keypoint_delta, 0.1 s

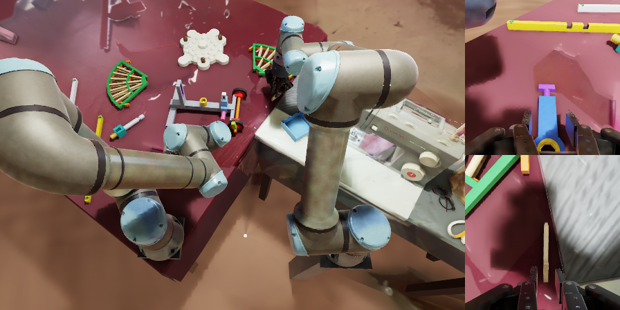R 167 936 795, -7 100 -7, 69 0 -73, 24. L -263 938 447, -71 71 -3, -7 -3 100, 43. Camera 975, -1 88 47, 100 1 0

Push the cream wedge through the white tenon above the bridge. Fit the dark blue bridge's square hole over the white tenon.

R500510500503501497497501503 L490509500500500504501500495
